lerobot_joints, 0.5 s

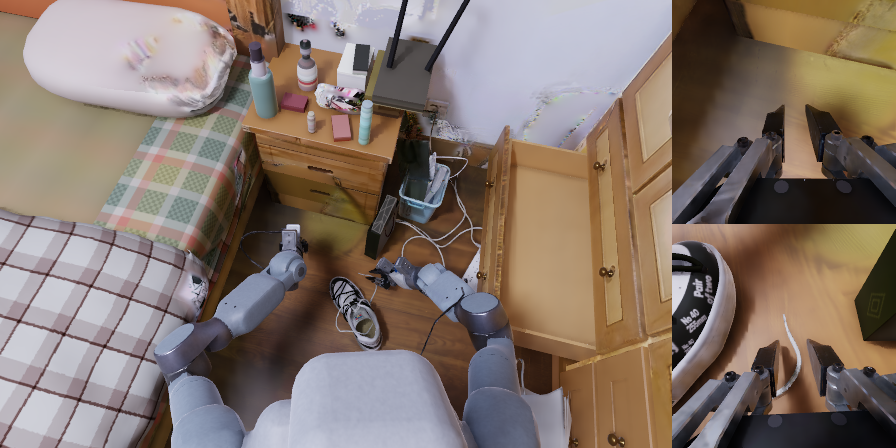R joints -15 71 -80 25 67 14 -31, 564 -123 17, 35 58 -74, 85 -52 -1, 27. L joints 23 -65 37 -65 -76 19 -36, 659 133 150, 67 -3 -74, -4 -100 0, 19. Camera 27 38 1448, 47 -3 -88, -5 -100 1
{"right_j1.pos": -15.3, "right_j2.pos": 71.3, "right_j3.pos": -79.5, "right_j4.pos": 24.9, "right_j5.pos": 67.3, "right_j6.pos": 14.1, "right_j7.pos": -30.9, "right_grip.pos": 26, "left_j1.pos": 23.2, "left_j2.pos": -65.1, "left_j3.pos": 36.6, "left_j4.pos": -65.5, "left_j5.pos": -76.0, "left_j6.pos": 19.4, "left_j7.pos": -36.1, "left_grip.pos": 19}

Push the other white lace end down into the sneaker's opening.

{"right_j1.pos": -16.5, "right_j2.pos": 73.7, "right_j3.pos": -79.4, "right_j4.pos": 20.0, "right_j5.pos": 67.5, "right_j6.pos": 15.3, "right_j7.pos": -32.6, "right_grip.pos": 27, "left_j1.pos": 23.2, "left_j2.pos": -65.1, "left_j3.pos": 36.6, "left_j4.pos": -65.5, "left_j5.pos": -76.0, "left_j6.pos": 19.4, "left_j7.pos": -36.1, "left_grip.pos": 20}
